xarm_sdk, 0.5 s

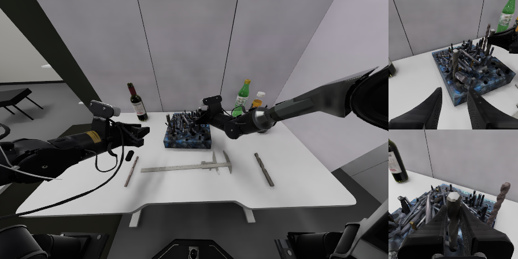R 450 -42 156, 81 49 -32, 51 -86 -3, 16. L 293 169 202, 82 -38 -43, -43 -90 0, 32. Camera 17 -11 456, 73 0 -68, 0 -100 0
right.set_servo_cartesian([449.5, -41.7, 155.8, -175.3, -71.4, 26.2])
right.set_gripper_position(135)
left.set_servo_cartesian([292.8, 169.2, 201.6, -179.4, -64.4, -25.9])
left.set_gripper_position(271)

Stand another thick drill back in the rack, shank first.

right.set_servo_cartesian([444.9, -43.1, 132.2, -176.3, -72.1, 27.6])
right.set_gripper_position(0)
left.set_servo_cartesian([292.8, 169.3, 201.7, -179.3, -64.4, -25.9])
left.set_gripper_position(273)
